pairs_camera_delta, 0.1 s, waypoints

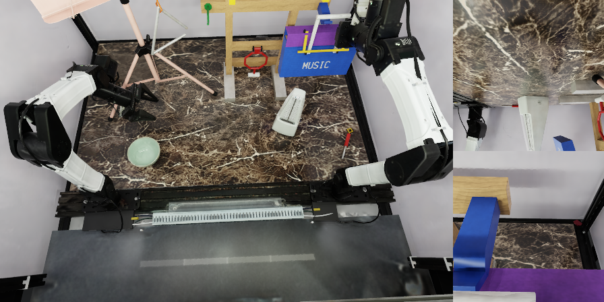R 344 -364 723, -2 -62 78, 100 -4 0, 10. L -258 -148 874, 74 24 63, -2 -93 38, 70. Camera 878, -1 -38 -92

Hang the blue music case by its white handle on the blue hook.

R: position x=-2 y=-22 z=+12 rotation rx=+0.3 ry=+0.4 rz=+0.2 grip=-10 | L: position x=+0 y=+0 z=-1 rotation rx=-0.2 ry=+0.3 rz=+0.2 grip=-1
